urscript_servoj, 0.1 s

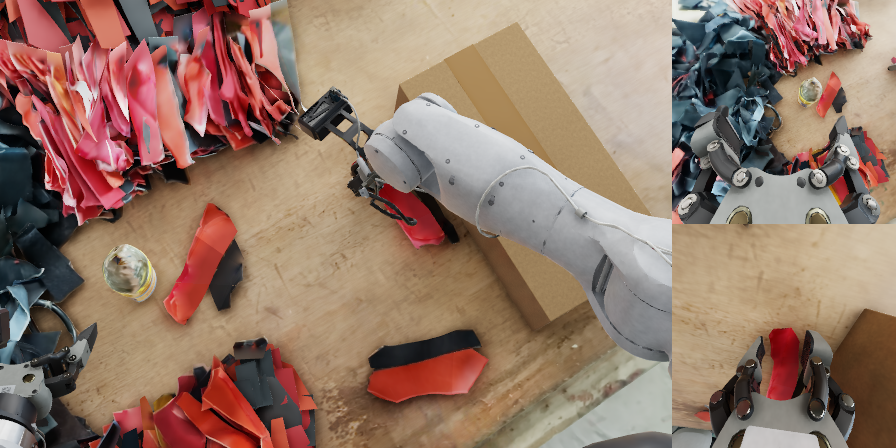R joints -19 -78 7 -41 -19 7 56, 565 -106 16, 23 12 -97, 43 -90 -1, 52. L joints 83 -84 -116 -116 62 -34 -69, 459 345 213, 78 -22 -59, -27 -96 -1, 121. Camera 233 65 1119, 24 -9 -97, -34 -94 0
servoj([-0.3292, -1.3698, 0.1273, -0.7215, -0.3258, 0.1212, 0.9849]) # right
rq_move(144) # right
servoj([1.4455, -1.4629, -2.0246, -2.0272, 1.0748, -0.5888, -1.2052]) # left
rq_move(0) # left

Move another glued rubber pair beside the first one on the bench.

servoj([-0.3203, -1.3489, 0.1317, -0.7683, -0.3258, 0.1401, 1.0063]) # right
rq_move(142) # right
servoj([1.4297, -1.4581, -1.9994, -2.0260, 1.0809, -0.5812, -1.2409]) # left
